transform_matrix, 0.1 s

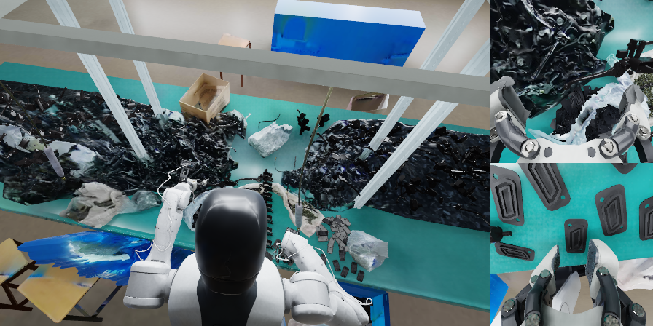R 232 -248 21, 1 0 -100, -32 -95 -1, 34. L 554 243 223, 79 -12 -60, -15 -99 0, 120. Camera -102 -49 1362, 56 3 -83, 7 -100 1
right matrix: 0.947 -0.320 0.006 0.232 -0.320 -0.947 0.003 -0.248 0.005 -0.005 -1.000 0.021; gripper: 0.034
left matrix: 0.589 -0.152 0.794 0.554 -0.088 -0.988 -0.123 0.243 0.803 0.003 -0.596 0.223; gripper: 0.120

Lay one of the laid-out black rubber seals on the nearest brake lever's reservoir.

right matrix: 0.946 -0.323 0.003 0.231 -0.323 -0.946 0.004 -0.249 0.001 -0.005 -1.000 0.013; gripper: 0.033
